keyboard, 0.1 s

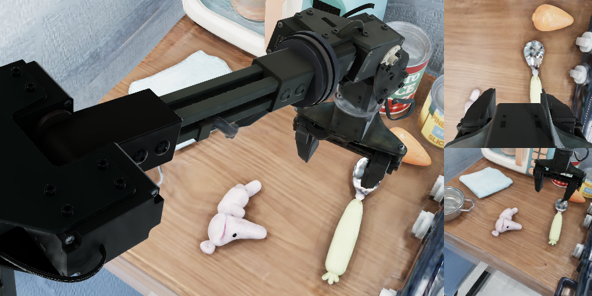R 110 492 314, 2 100 2, 87 -1 -49, 52. Camera 574, 0 83 55, 100 0 0

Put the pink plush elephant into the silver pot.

> a10 f1 s2 q2
